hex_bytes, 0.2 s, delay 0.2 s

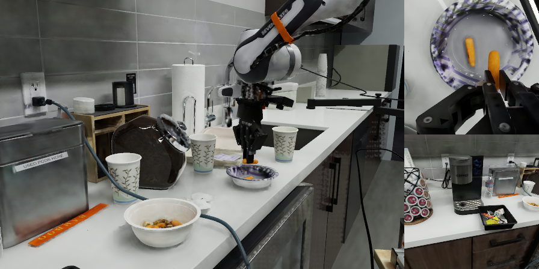R 129 288 1003, -2 100 1, 47 1 -88, 13. Camera 372, 0 21 98, 100 0 0

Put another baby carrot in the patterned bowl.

8337D88157F9800825FFF
